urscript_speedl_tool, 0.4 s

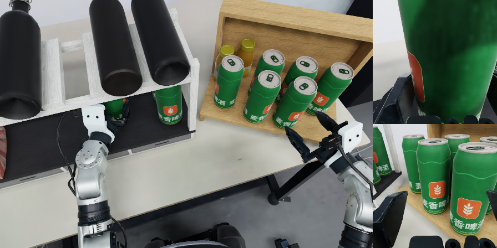R 270 509 299, -47 7 88, 88 2 47, 84. L -187 541 378, 10 8 99, 100 -2 -10, 65. Camera 681, 0 87 50, 100 0 0

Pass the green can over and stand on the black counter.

speedl(in_tool([-0.004, 0.044, -0.016, -0.10, 0.00, 0.00]), a=5) # right
rq_move(0) # right
speedl(in_tool([-0.002, -0.010, 0.030, 0.04, -0.01, 0.00]), a=5) # left
rq_move(102) # left
